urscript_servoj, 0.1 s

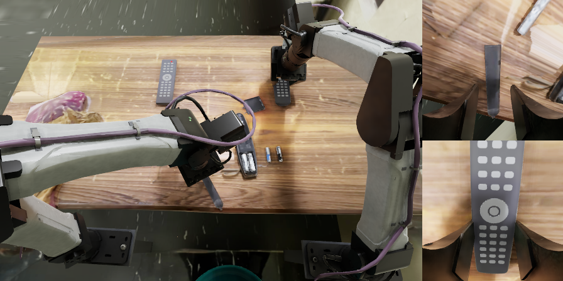R joints 14 133 107 -38 5 11, 509 -186 21, 45 3 -89, 3 -100 -1, 48. L joints -57 101 66 -50 -15 -87, 185 43 35, 26 6 -96, 50 -86 8, 42. Camera 8 0 594, 44 5 -90, 6 -100 -2
servoj([0.2490, 2.3220, 1.8693, -0.6564, 0.0876, 0.2000]) # right
rq_move(114) # right
servoj([-0.9991, 1.7582, 1.1432, -0.8648, -0.2584, -1.5177]) # left
rq_move(132) # left

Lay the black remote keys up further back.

servoj([0.2483, 2.3307, 1.8745, -0.6587, 0.0857, 0.2001]) # right
rq_move(243) # right
servoj([-1.0033, 1.8029, 1.1505, -0.8643, -0.2591, -1.5133]) # left
rq_move(133) # left
